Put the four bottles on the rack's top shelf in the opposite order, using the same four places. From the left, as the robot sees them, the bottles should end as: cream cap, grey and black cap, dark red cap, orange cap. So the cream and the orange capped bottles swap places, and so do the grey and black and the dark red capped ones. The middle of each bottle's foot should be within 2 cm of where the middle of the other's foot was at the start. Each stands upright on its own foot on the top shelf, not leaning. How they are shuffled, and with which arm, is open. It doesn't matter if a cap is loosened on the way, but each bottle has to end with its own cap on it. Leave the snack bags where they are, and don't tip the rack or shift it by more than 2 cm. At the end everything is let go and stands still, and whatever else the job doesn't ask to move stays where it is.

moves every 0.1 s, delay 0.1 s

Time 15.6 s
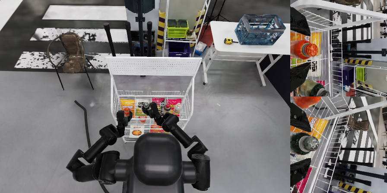C559 R500813413462551577590499544066e584780305 L455809398504550587600501496066e399768277

R532488489500506500500 L502517515
R532488492501506500500 L502515512
R535493493500507500500 L501510509499500499488
R535492494500508500500 L501508506499500499488
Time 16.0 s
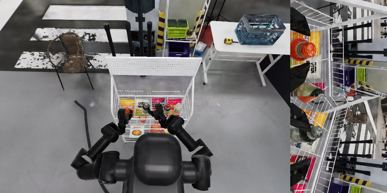C559 R513809409469550581593499536066e591781299 L456815404503550587600500496065e403771280

R536493494500508500500 L502505503500500500460
R535494494500508500500 L502503500500500500460
R536495495500509500500 L502501499500500499465
R536496495499509500500 L501501499500500500481
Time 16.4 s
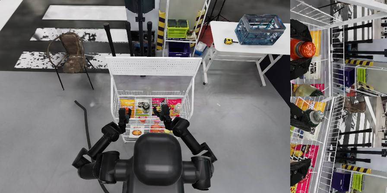C559 R527806407479550584597499525066e596781293 L456816405503550587600500496034e404772281

R536498495500508500500 L501495499500501500481
R537498496500508500500 L501489498500501500481
R537500495500509500500 L501480500
R537499496500509500500 L500474502
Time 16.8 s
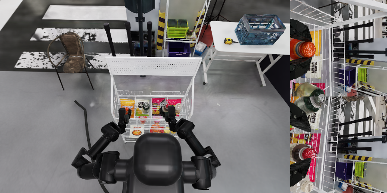C559 R542805406490551585599499513066e600781287 L456814404504551586600500495034e404771281

R536502496500508501500 L500480503
R537501497500508501500e505501483 L500489503
R534502497500507500500e503501484 L501496501
R529501497500505500500 L501496501
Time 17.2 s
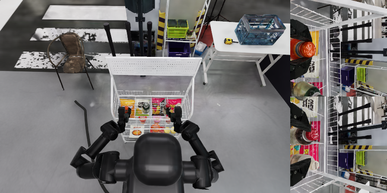C559 R558806404500551586600500500066e604781280 L456810405504551586600500495034e402770282

R523501498500504500500 L501496501
R519501499500503500500 L501496501
R515501499500502500500 L500497501
R513501500500502500500 L499498501
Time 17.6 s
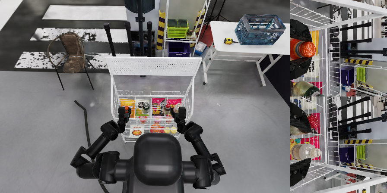C559 R565806404504551586600500496066e605781277 L456809405504550586600500495034e402770282

R511501500 L499498501
R508502499500502500500
R507503501
R505504503
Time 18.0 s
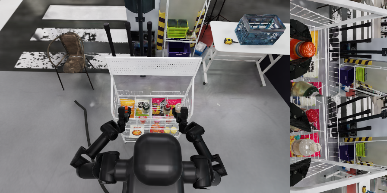C559 R569807404505551586600500494066e606780276 L456809405504550586600500495034e402770282

R506504503
R506503504500501500500
R505502503
R502500501
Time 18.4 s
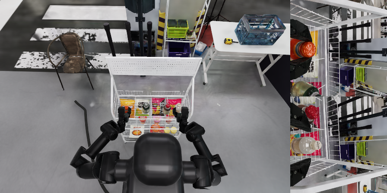C559 R571809405506551586600500493066e606780276 L456809405504550587600500495034e402770282

hold
hold
R501505508 L506496506499503500490
R501511516 L512492512499506500490
R500517520 L518494520500511500490
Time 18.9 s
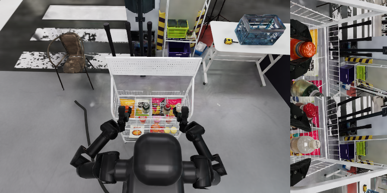C559 R571810407506551586600500493066e605780278 L458807406507551586600500492034e402769284

R500517520500501500500 L523501522500515500490
R501515517 L522503524500516501490
R500514514 L522503524500517501490
R501510510500500499488 L521503523499518500490
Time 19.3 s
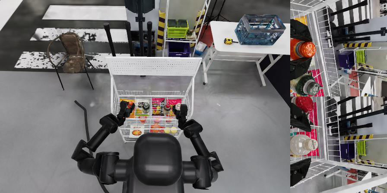C559 R572816414507551586600500492066e602781283 L467806416526550583595500470034e403767293

R500508507500500499488 L520504522499518500490
R499504504500500500460 L519503523500517501490
R499502501500500500460 L520503522500517501490
R499500500500500500466 L521503522499517500490
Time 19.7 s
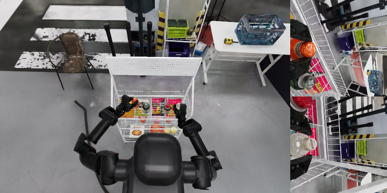C559 R572818417508551586600499492040e601782284 L477806425548550572583500445034e406764305

R499500500500500500483 L520503523499517500490
R499494500500500500486 L522504522500518500490
R499488500500500500486 L523506521500517500490
R500479501500500500486 L525508519499516501490
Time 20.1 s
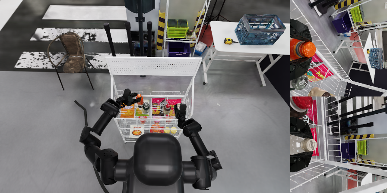C559 R572818416508551586600499492029e601782285 L487806433566550557565500424034e414760318

R502475503 L524507516499514501490
R502480504 L514505511499508500490
R501490502 L509509507499505500490
R501495501 L510513505500505501490
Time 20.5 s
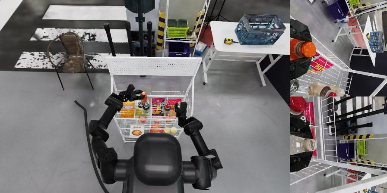C559 R572812417508551585600499492029e602781286 L495809439575550543550500414034e426757329

R501496501 L513511504500505500490
R501496501 L506511503
R501496501 L501512502499501501490
R501497501 L501511500
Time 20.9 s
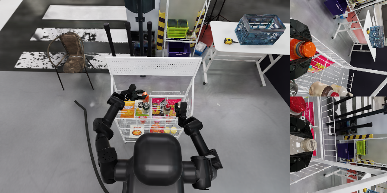C559 R572811417508551586600499492029e602781286 L499812440577550540546500411034e432756332

R500498501 L503508500500501500490
L502506500
L502508499
L502508499499501500490
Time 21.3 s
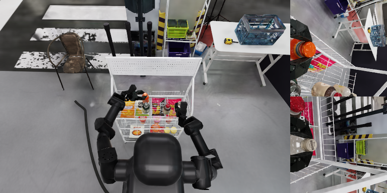C559 R572811417508551586600499491029e602781286 L499814441577550539545501411034e435756333

L502507499
L501504500500501500533
L500502500500500500533
L501503499499500500528
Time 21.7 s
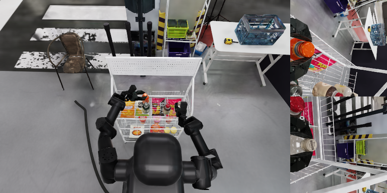C559 R572811417508551586600499491029e602781286 L500815441578550538544501410054e437756334

L500505498499500501512
L500505498
L500504498
L499504498
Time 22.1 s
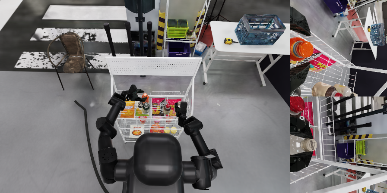C559 R572811417508551586600499491029e602781286 L500815441578550538544500410066e437756334

L499504499
L499502499
hold
hold
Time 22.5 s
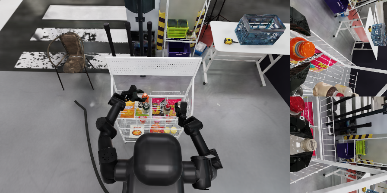C559 R572811417508551586600499491029e602781286 L499816440577551538544500410066e437756334

hold
hold
R498497491 L494492498500498500500
R497494481 L487484496500496500500
R495496474 L481476495501495499500
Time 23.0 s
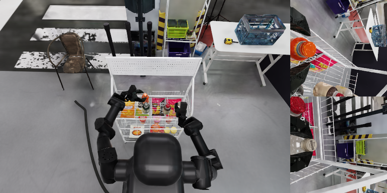C559 R571810415508551586600499491029e602781285 L497815440576552540546500411066e433756332

R493498472 L480472495501494499500
R493500478 L483478496500494500500
R490501477500499501490 L483479495500494500500
R487500472 L479479493500492500500
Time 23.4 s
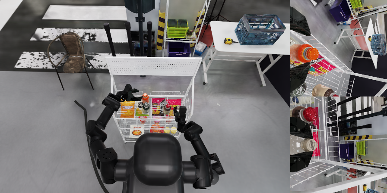C559 R568809405508551586600499492029e603782277 L488807438572552546555500416066e420756326

R480501470500498500490 L472479491500490501500
R475501473 L476480487500490501500
R471501478500497500490 L476483483500489501500
R467501482500496501490 L476484482500488501500
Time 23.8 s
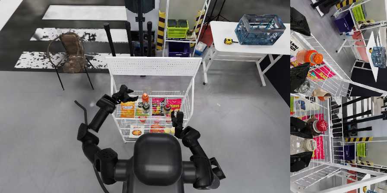C559 R560809394506551586600499494029e603783270 L476800434563554557567500426066e409755318

R466501487500496500490e484508497 L476487480499488501500
R464502490499496500490e481509500 L476488479499487501500
R462501494499496501490 L476491478499486502500e486505474
R463500498500495500490 L477493477499487501500e489506474
